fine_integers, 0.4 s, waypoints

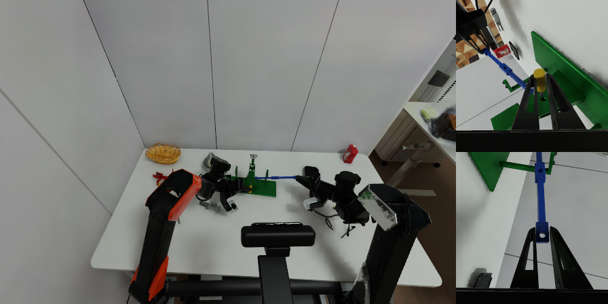R 395 -187 107, 60 78 -18, 2 21 98, 14. L 359 17 65, 16 -87 -46, 19 48 -86, 11. Camera -125 74 773, 70 4 -71, 5 -100 -1
39525,-18745,10731,5678,20231,16284,1377,35895,1694,6492,1159,24916,-14844,1139

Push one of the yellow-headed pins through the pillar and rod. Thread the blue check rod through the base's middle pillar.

39633,-17530,10388,5760,20287,16265,0,35885,1693,6489,1160,24918,-14845,0
